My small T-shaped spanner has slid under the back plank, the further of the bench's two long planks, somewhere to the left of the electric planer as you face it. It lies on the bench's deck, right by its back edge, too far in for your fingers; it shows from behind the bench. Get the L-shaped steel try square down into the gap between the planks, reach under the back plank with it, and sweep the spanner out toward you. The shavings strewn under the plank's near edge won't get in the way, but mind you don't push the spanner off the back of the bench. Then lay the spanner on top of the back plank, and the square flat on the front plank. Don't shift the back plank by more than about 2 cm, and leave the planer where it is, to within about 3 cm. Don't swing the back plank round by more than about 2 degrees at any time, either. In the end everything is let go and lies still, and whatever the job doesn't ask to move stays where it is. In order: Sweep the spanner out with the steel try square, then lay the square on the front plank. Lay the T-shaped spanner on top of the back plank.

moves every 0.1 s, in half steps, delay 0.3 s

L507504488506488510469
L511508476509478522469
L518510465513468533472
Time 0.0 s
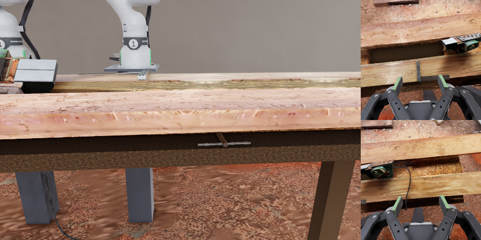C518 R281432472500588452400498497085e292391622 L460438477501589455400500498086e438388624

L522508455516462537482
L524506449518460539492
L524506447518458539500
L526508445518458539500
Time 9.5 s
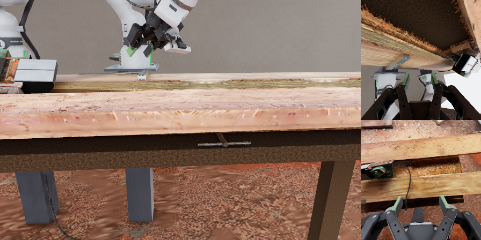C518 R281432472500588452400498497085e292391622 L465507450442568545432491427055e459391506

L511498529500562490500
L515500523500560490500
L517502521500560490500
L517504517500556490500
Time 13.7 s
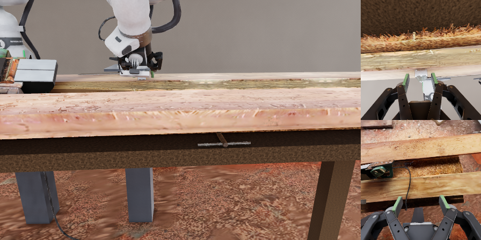C518 R281432472500588452400498497085e292391622 L466525470497571571400500496055e446391503

L496502500500500500460
L496502502502500500460
L496502502502500500467
L498502502502500500471
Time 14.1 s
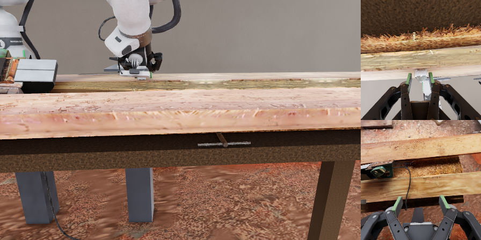C518 R281432472500588452400498497085e292391622 L466525470497571571400500496038e446391503

L498502502500500500471
L498502502500500500471
hold
hold
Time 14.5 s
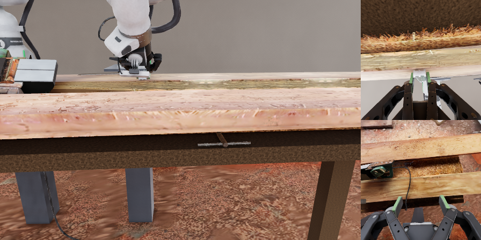C518 R281432472500588452400498497085e292391622 L466526470497571571400500496029e446391504

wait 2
L498474502490500500490
L500448500478500499490
L504422500466498498490
L510398498460498498490
L522382497456498496490
L532376495456496496490
L549380486454494494490
L559386477452490494490
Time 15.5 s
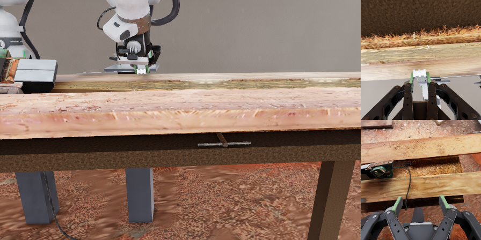C518 R281432472500588452400498497085e292391622 L466519467498580560400500496029e447383512

L570394465452488494490
L574400455454488494490
L573414443458488492490
L569426433460488492490
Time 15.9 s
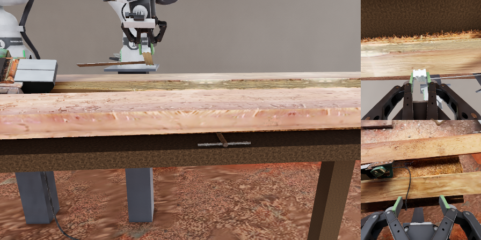C518 R281432472500588452400498497085e292391622 L472504462499591541400502493029e448372528

L562446419466488492490
L556462408470486495490
L551480392476484495490
L548494376480484497490
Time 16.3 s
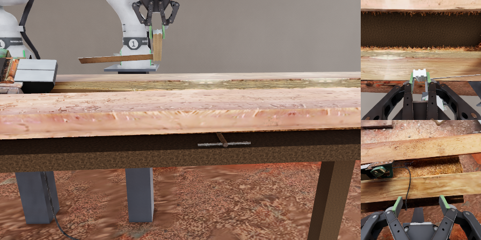C518 R281432472500588452400498497085e292391622 L482493453500598520401503486029e450368538

L546506374484484497490
L544512378486486497490
L539510400490488500490
L534504419492490500490
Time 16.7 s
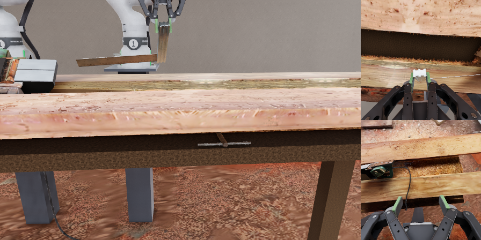C518 R281432472500588452400498497085e292391622 L487491440502600507402504480029e450369535

L526496445494492500490
L522490463494494500490
L517486475496496502490
L515486481
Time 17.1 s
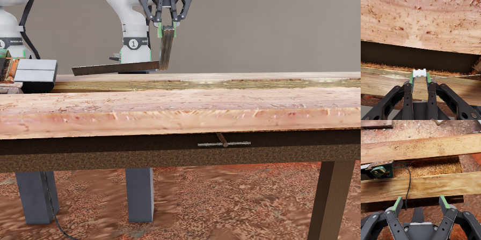C518 R281432472500588452400498497085e292391622 L490494428503600503403504475029e451374526

L513486483
L513486485
L511488486
L506492492
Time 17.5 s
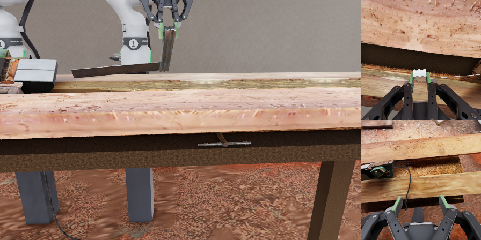C518 R281432472500588452400498497085e292391622 L491494425504600502404504474029e451375524

L502498498
hold
L498500504
L498500504
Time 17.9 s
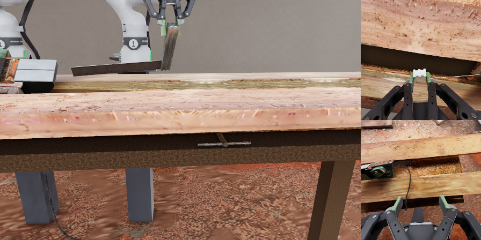C518 R281432472500588452400498497085e292391622 L493492423503600500404503472029e452375523

hold
hold
hold
hold
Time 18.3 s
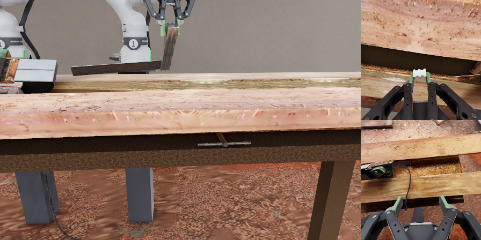C518 R281432472500588452400498497085e292391622 L493493423503600501404503473029e452375523

L502528502
L502558502500498502490
L504582502
L506600498
L506606496496498500490
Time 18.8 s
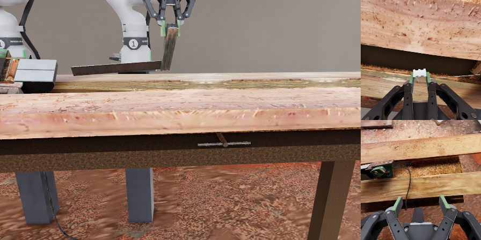C518 R281432472500588452400498497085e292391622 L493494424502600502404503473029e452376522

L506602496
L510598498496492500490
L514594499496486500490
L526570497494474500490
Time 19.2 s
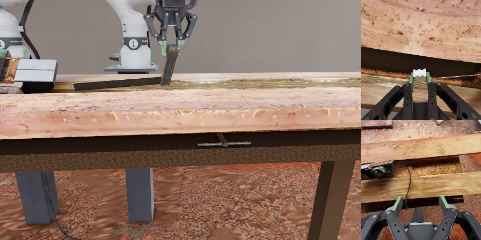C518 R281432472500588452400498497085e292391622 L493507424500600503404501472029e453380516

L534546496494462498490
L542522492496452498490
L546508490496446496490
L548502490496442496490
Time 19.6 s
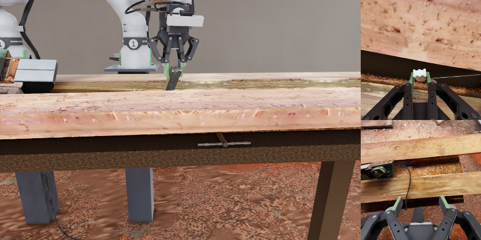C518 R281432472500588452400498497085e292391622 L495520425498600503406500465029e455385510

L548502492498442496490
L548504496500442496490
L548506498500440496490
L550506502500440494490
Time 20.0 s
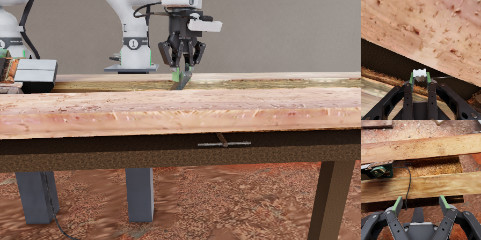C518 R281432472500588452400498497085e292391622 L501522424498600501418499443029e456388508

L552506504500440494490
L554506506500442494490
L556506509500442492490
L556504509500442492490
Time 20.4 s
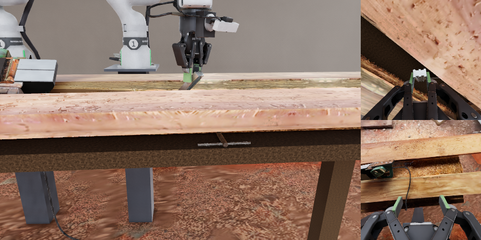C518 R281432472500588452400498497085e292391622 L508523424498600500437499422029e458389507

L556504509502440492490
L564504509502440490490
L574502509502442490490
L586502508503446488490
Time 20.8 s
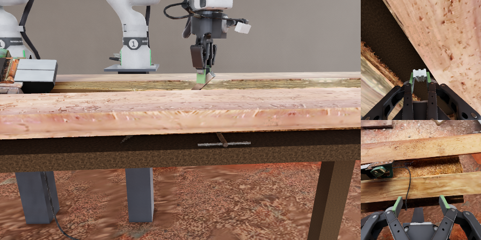C518 R281432472500588452400498497085e292391622 L516523426500600500461499408029e459391505

L594502508503450488490
L580502506502462490490
L582504506502464492490
L588504508502462492490
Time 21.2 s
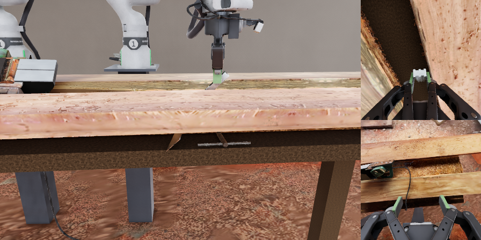C518 R281432472500588452400498497085e292391622 L527523428502600500487501401029e460394504

L572504507500470492490
L570502511502464492490
L563502515502456492490
L551502518502448492490
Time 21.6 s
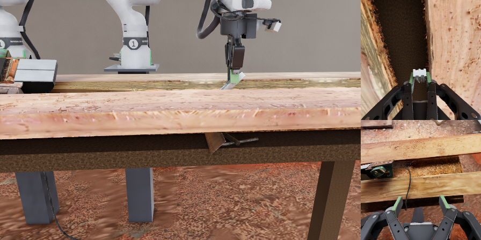C518 R281432472500588452400498497085e292391622 L538523430504600502504502400029e463397502

L543502522504444492490
L527502523504442492490
L517500525504440490490
L507500524504440490490
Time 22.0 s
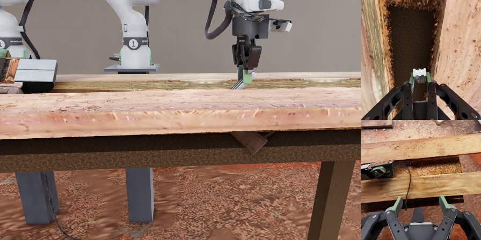C518 R281432472500588452400498497085e292391622 L546524433505600503523502403029e465400500

L497498526506440490490
L489498530506440490490
L482498533506440490490
L476498539506440490490
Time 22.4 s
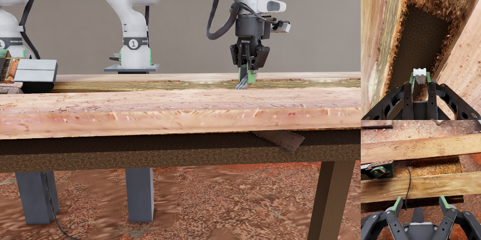C518 R281432472500588452400498497085e292391622 L547524436504600506549503413029e465401499

L472498545506440490490
L466498549506440492490
L462496552506440492490
L456494554506440492490
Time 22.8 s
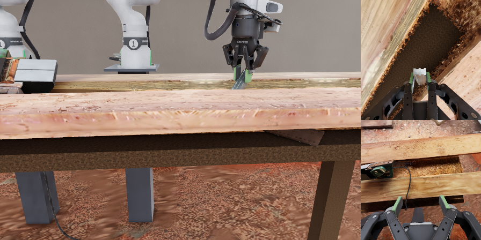C518 R281432472500588452400498497085e292391622 L544524438504599510571504430029e461401498

L449492558506440494490
L445490560506440494490
L441488561506438496490
L441486559506442496490
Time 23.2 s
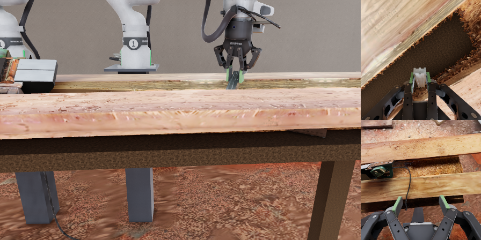C518 R281432472500588452400498497085e292391622 L539525443502599513588505452029e456400498

L445486556504448496490
L452486550504454496490
L464486540502468496490
L470484537502472496490
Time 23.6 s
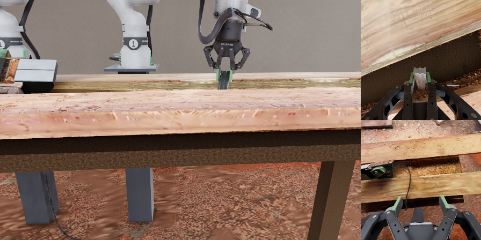C518 R281432472500588452400498497085e292391622 L532526448499599517597505478029e452398499

L474484533502474496490
L477484531502476496490
L477484529500476496490
L477484529500476496490
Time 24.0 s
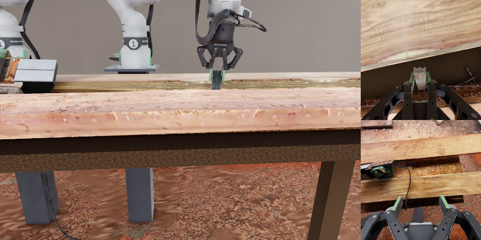C518 R281432472500588452400498497085e292391622 L527526452496598518600505492029e449396500

L477484529500476496490
L479484527500480496490
L485484523500484496490
L489484522500488496490
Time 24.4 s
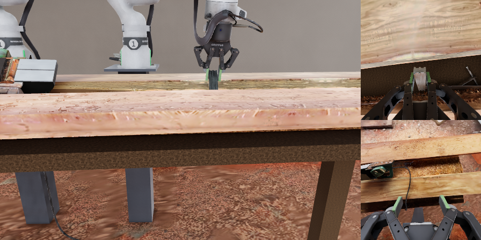C518 R281432472500588452400498497085e292391622 L524526453495598518600505501029e448395500

L493482518500490496490
L495482518500492496490
L495484516500492496490
L495484516500492496490
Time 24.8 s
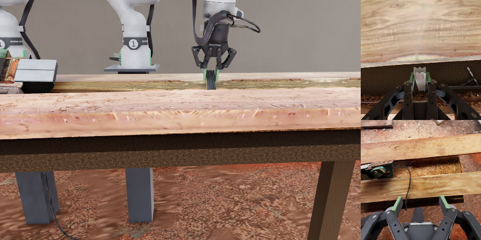C518 R281432472500588452400498497085e292391622 L523526455494598518600506505029e447394501

L495484514500494496490
L498488510
L502492504
L506496502
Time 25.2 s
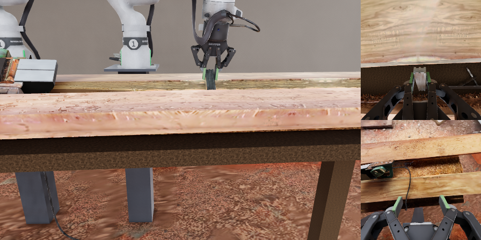C518 R281432472500588452400498497085e292391622 L522525456493598519600505508029e446394501

L508500498
L508502498
L506502496
L502502496
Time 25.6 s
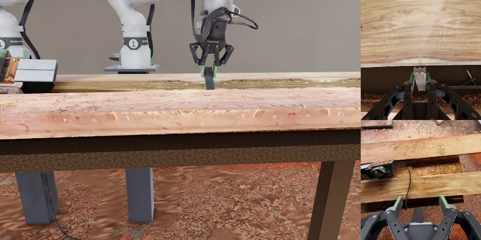C518 R281432472500588452400498497085e292391622 L521523457494598518599505509029e445392503

L502502498
hold
hold
hold
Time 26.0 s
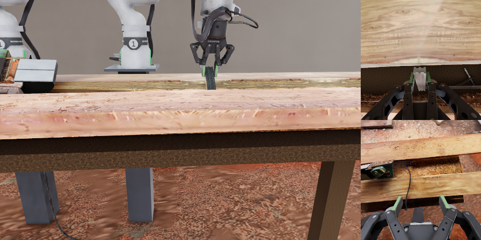C518 R281432472500588452400498497085e292391622 L522523457495598518600504509029e445391503

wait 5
L502458498
L502414498
L502376502498500500490
L494352506496498504490
L495366528490496506490
L496388548484496507490
L504428582476494507490
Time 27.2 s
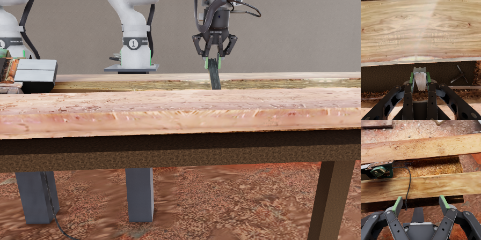C518 R281432472500588452400498497085e292391622 L524514456499598519600500508029e445388507

L509458605470494505490
L515484621462494504490
L512500627456496504490
L510510625452498506490
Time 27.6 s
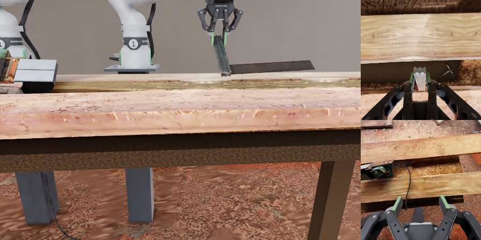C518 R281432472500588452400498497085e292391622 L530498463500599512599498511029e446377520

L505514616448500506490
L498522596450502508490
L496524578450500510490
L497532556456500508490
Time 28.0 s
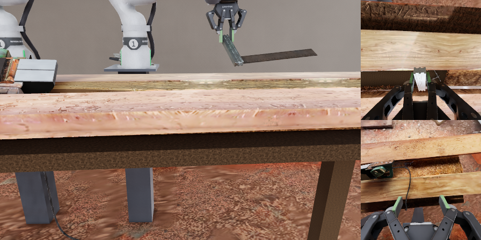C518 R281432472500588452400498497085e292391622 L539498484506600499599494516029e454368541

L504542546466502504490
L505558532476502501490
L503570520484504501490
L502576510490504500490
